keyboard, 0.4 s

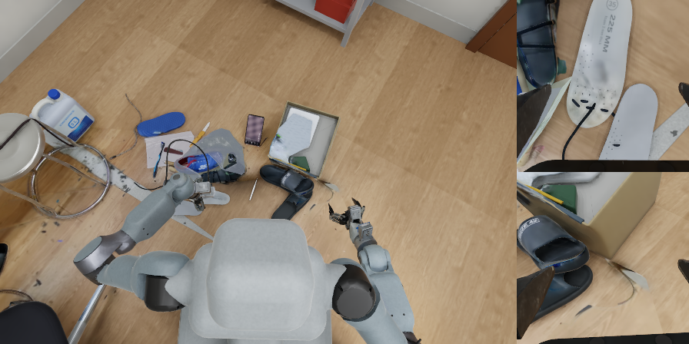R 351 1246 273, -18 56 81, 97 -2 23, 101. L -236 1370 321, 14 99 11, 7 10 -99, 101. Camera 1496, 1 95 30, 100 -1 0

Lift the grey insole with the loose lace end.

L> d16 f61 w16 k5 e11 j7
